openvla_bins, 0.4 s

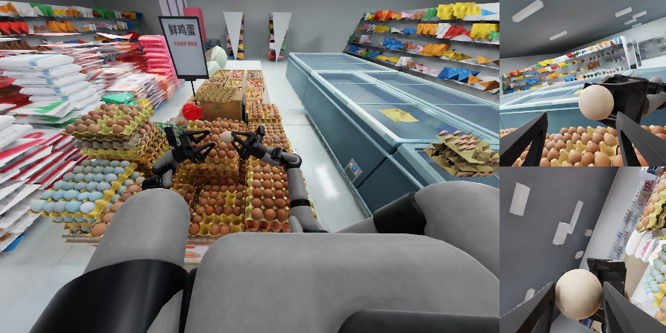R -64 -111 531, -88 -45 -15, -34 35 87, 41. L -148 -101 510, 88 -47 4, 44 80 -41, 59. Base. Camera 738, 1 -70 -72

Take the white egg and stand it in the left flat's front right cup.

122 125 120 130 111 138 101 129 132 127 135 137 135 170 128 128 128
